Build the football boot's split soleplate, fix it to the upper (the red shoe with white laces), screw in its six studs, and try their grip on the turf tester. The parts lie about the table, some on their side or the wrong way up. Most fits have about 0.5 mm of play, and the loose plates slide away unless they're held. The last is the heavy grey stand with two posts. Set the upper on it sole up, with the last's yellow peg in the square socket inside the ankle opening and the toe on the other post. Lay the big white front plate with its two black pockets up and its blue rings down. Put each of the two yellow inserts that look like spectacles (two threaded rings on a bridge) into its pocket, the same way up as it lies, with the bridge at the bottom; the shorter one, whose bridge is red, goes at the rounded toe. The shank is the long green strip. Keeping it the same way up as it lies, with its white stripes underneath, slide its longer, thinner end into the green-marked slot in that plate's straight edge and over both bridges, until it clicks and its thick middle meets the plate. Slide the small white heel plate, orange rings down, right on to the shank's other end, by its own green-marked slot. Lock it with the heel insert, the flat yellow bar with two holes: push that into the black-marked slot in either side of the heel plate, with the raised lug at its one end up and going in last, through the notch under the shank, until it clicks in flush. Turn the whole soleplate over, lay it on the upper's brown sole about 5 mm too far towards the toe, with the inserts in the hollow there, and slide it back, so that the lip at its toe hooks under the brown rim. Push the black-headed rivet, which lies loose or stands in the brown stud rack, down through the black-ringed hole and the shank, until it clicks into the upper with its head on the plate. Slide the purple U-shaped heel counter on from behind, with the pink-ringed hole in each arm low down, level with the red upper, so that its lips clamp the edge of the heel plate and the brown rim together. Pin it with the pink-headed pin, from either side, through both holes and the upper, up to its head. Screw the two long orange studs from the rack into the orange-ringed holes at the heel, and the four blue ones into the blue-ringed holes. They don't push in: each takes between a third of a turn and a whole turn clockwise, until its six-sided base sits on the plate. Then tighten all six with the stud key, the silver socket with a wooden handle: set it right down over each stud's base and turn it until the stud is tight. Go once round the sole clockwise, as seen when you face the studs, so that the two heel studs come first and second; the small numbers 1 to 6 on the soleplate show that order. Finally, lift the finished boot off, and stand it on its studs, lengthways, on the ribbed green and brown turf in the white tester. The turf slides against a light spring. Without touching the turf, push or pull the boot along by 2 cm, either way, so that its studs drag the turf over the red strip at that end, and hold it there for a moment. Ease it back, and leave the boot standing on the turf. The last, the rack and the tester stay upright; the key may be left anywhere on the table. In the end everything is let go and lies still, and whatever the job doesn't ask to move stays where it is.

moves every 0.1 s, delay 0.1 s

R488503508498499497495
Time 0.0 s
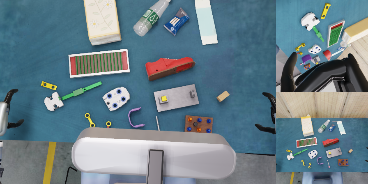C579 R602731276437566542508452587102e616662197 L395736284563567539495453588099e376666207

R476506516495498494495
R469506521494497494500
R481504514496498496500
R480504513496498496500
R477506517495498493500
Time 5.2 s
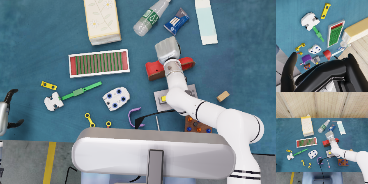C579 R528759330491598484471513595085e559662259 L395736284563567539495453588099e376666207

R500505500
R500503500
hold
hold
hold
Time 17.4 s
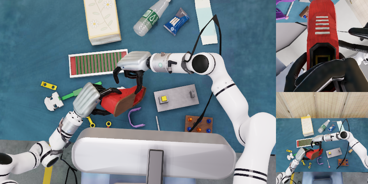C579 R490732299464550421419525553072e569670256 L480733287596514478526437574055e402696234

hold
hold
hold
R501502504506499506500 L493499503495496496490
R502505508512498511496 L487498505491492492490
R503507510513500514500 L483499507489490491490
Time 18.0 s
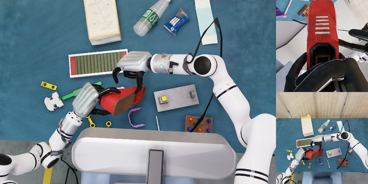C579 R490732299464554424416518552072e571673254 L479732287598509480521440577055e401696233

R502506510513500515500 L483499506489490491490
R499503507509506515500 L483499506489490491490
R495500504506510515500 L483499506488490491490
R494497501503514513500 L490500504493494494490
R493495499498517512500 L496501501498498498490
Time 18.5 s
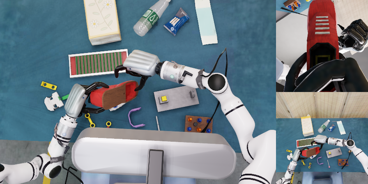C579 R489733303445556438421487559072e580689244 L471731291600492497499454589055e397696228

R493496498497517510500
R493497498495518509500e513516477
R493495497495518508500 L494500502495496496490
R493495497496518507500 L487499504491492492490
R494495497495517507500 L484498506489490491490
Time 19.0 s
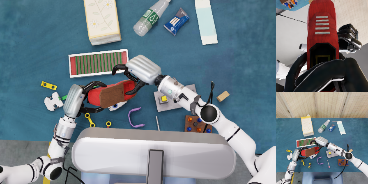C579 R485730301421540454443480580072e587697233 L470731291599489500495457590055e397696226

R495496498496516507500 L485498506490491492490
R496497499497511504500 L490499503493495494490
R494500498498507503500e496496507 L493500502495496496490
R493500498499504502500 L494500502496497497490
R493500497500503501500 L495500502496497497490
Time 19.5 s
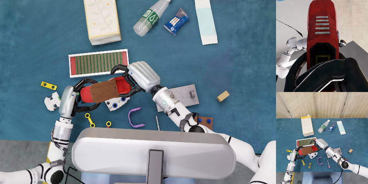C579 R482728300408528471466481592072e588693235 L464730294596478515479472594055e394695223

R492499498499504502500 L495500502496497497490
R492501497498504502500 L495500501497497497490
R492501496498503502500 L495500501497497498490
R493500497 L496500501497498498490
R496500498 L498500501
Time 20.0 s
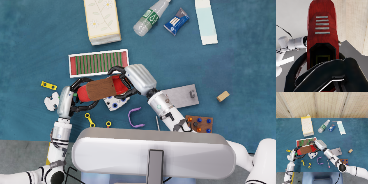C579 R478728299406525477472482594072e585694237 L462730295594475522472479594055e393695221

R498500499
hold
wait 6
R493502498
R488503497
R486504497
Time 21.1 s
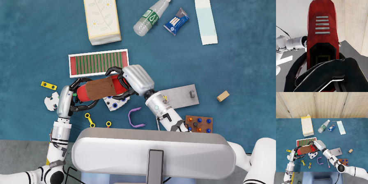C579 R476728298406525477472482594072e583695237 L461730295594474523472481594055e392694221

R490503499
R495502499
R496502499e495497505
R495502500e494497506
R494502499
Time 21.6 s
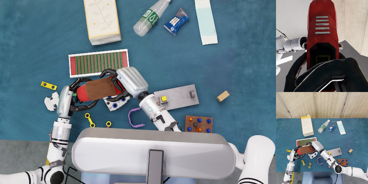C579 R471729297406524477472482594072e580696239 L461730295594474523472481594055e392694221

R494502500
R494502499
R497500500500500499482
R499500501500500499482
R501499501500500500473
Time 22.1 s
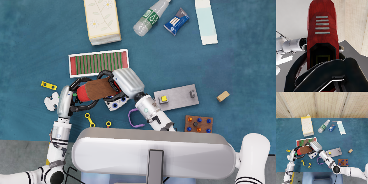C579 R468730297406525477472482594060e577696240 L461730295594474523472481594055e392694221

R501499501500500500481
R501500501500500500481
R501500501500500500481
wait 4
L500500500500500500514
hold
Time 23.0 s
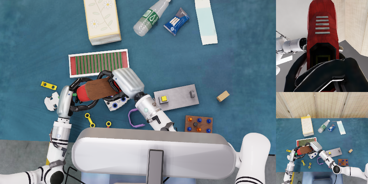C579 R468730297406525476471482594057e577696241 L461730295594474523472481594055e392694221

L500500499500500500517
L500500499500500500511
L500500499500500500507
hold
L492503497
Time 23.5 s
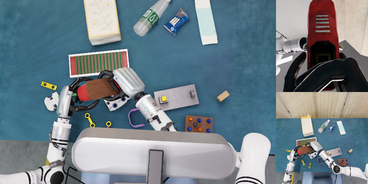C579 R469730297406525477472483594057e577696241 L461730295594474523472480594064e392694221

L485504496
L482506496
L490503498
L492503498
L492502498
